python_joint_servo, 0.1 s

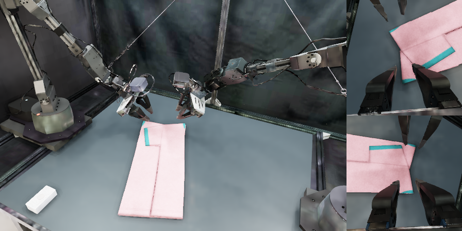R joints -30 27 2 44 36 -92, 203 64 85, -13 64 -76, 87 44 22, 31. L joints 39 -7 64 45 -17 -10, 181 178 55, 26 -68 -68, -96 -13 -24, 31. Camera -472 -222 588, 74 34 -57, 43 -90 2
right.servo_j([-0.518, 0.473, 0.042, 0.766, 0.625, -1.603])
right.gripper.move(0.031)
left.servo_j([0.685, -0.116, 1.109, 0.789, -0.293, -0.167])
left.gripper.move(0.031)

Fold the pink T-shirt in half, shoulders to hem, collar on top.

right.servo_j([-0.538, 0.528, 0.008, 0.806, 0.664, -1.643])
right.gripper.move(0.030)
left.servo_j([0.700, -0.111, 1.094, 0.867, -0.311, -0.238])
left.gripper.move(0.030)
